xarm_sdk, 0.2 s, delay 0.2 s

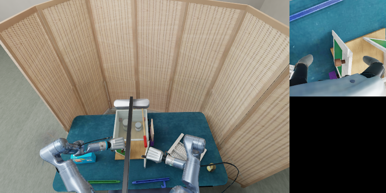R 284 -82 222, 17 21 -96, 24 94 25, 94, tips 8 76 137, 1 158 143, -13 85 74, -31 81 76, -47 82 64. L 356 132 231, 17 -2 -99, 21 -98 6, 94, tips -13 68 136, -3 151 148, 13 71 73, 29 75 69, 47 77 66. Camera -111 -37 1283, 69 -1 -73, 0 -100 1
right.set_servo_cartesian([284.0, -82.2, 221.8, 165.4, 6.3, 164.1])
right.set_gripper_position(780)
right.move_thumb(7.9, 75.7, 137.4)
right.move_index(1.4, 157.5, 143.0)
right.move_middle(-12.8, 85.2, 74.4)
right.move_ring(-31.4, 81.3, 76.1)
right.move_little(-47.4, 81.7, 64.2)
left.set_servo_cartesian([356.1, 132.4, 230.7, 176.7, -9.2, 12.7])
left.set_gripper_position(802)
left.move_thumb(-13.5, 67.6, 136.2)
left.move_index(-3.1, 151.0, 148.3)
left.move_middle(13.4, 70.8, 73.5)
left.move_ring(29.5, 75.1, 68.9)
left.move_little(47.4, 76.6, 66.1)

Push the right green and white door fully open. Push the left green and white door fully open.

right.set_servo_cartesian([289.7, -75.3, 213.7, 167.4, -1.8, 155.3])
right.set_gripper_position(827)
right.move_thumb(7.9, 76.1, 137.2)
right.move_index(1.3, 157.2, 143.1)
left.set_servo_cartesian([359.3, 131.8, 230.4, 180.7, -2.7, 21.7])
left.set_gripper_position(849)
left.move_thumb(-13.5, 67.8, 136.1)
left.move_index(-3.1, 150.7, 148.3)
